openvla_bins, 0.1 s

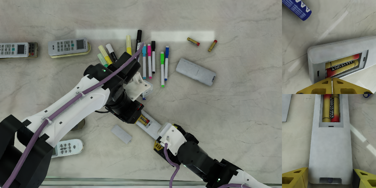R 68 129 823, -56 -34 75, 64 -76 14, 44. L -22 68 819, 35 46 81, 71 44 -56, 0. Camera 847, -1 -20 -98

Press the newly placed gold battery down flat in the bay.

128 128 128 128 128 128 93 130 123 120 131 130 127 0
